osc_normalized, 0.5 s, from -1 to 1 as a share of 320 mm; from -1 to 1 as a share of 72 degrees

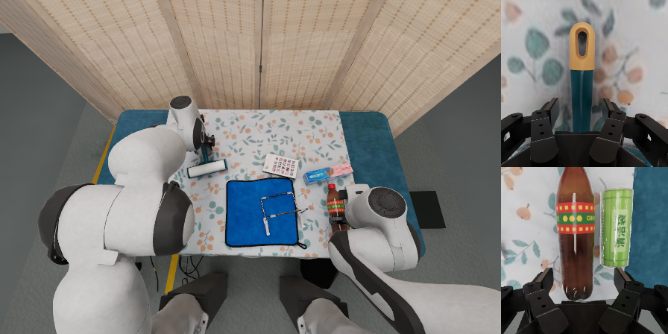R 330 -335 120, 2 -17 -98, 4 -98 17, 72. L 656 248 31, -1 1 -100, 28 -96 -1, 52. Camera 221 -1 863, 39 3 -92, 3 -100 -2

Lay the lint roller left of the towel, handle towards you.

[0.003, -0.079, 0.085, 0.116, 0.005, 0.001, -0.99, 0.001, -0.001, -0.016, -0.001, -0.001, 0.003, 1.00]
